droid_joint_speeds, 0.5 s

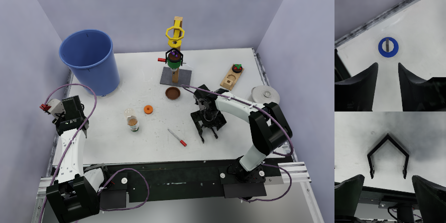R joints 28 95 58 -52 0 12, 209 -183 46, 0 1 -100, 28 -96 -1, 88. L joints 13 58 40 -33 -32 -33, 227 439 141, 39 66 -64, 86 -51 -1, 35. Camera -158 35 957, 47 -2 -88, -5 -100 0

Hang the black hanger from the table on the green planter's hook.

[0.00, 0.06, -0.07, 0.13, 0.00, 0.00, 0.02, 0.00, 0.00, 0.00, 0.00, 0.00, 0.00, 0.62]
